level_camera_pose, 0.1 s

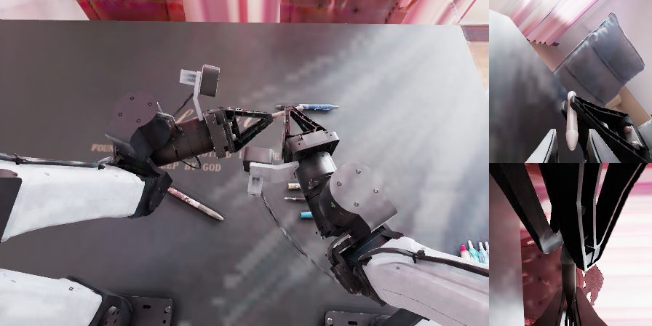R 62 380 258, -28 2 96, -1 -100 1, 7. L 15 379 252, 95 1 31, 21 -75 -63, 22. Camera 557, -3 91 42, 100 3 0
R515595315472502596499400501007 L504595313595501531521425437022

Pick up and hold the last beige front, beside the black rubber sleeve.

R515595315472502596499400501000 L504595313595501531521425437000
